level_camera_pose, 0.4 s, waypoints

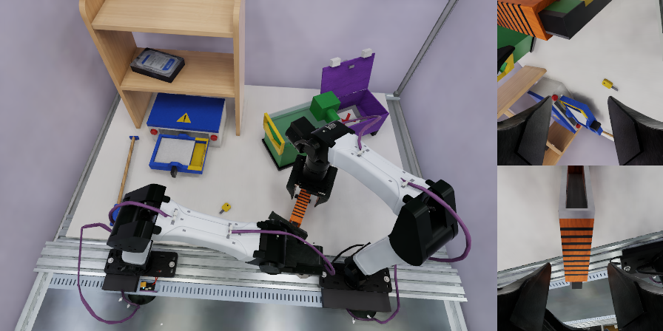R 173 745 352, 5 100 5, 93 -3 -36, 63. L 69 748 268, 21 80 56, -48 59 -65, 59. Camera 888, 2 85 52, 100 -2 0
R543686338505600505593497464063 L517687317521580556452559435059

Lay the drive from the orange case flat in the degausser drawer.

R544686342507599514593498463062 L520684315523578558422551463058
